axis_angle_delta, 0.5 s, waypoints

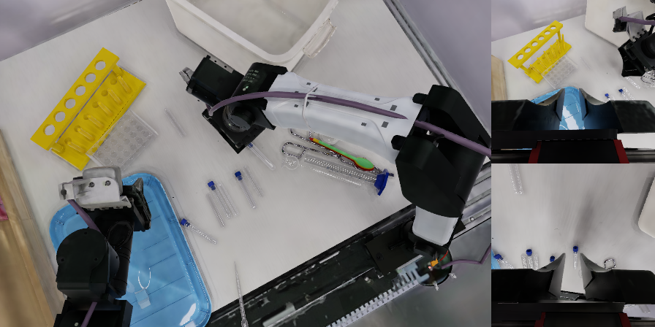R 341 -88 43, 22 8 -97, 29 -96 -1, 31. L 333 141 142, 85 -37 -38, -40 -92 0, 34. Camera 156 9 757, 18 -10 -98, -47 -88 1

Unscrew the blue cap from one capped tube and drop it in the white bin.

right position: 0.0 -0.8 -1.6; rotation: -0.50 0.80 -0.33 2.4; gripper: 3.0
left position: 0.0 0.0 0.0; gripper: 3.4
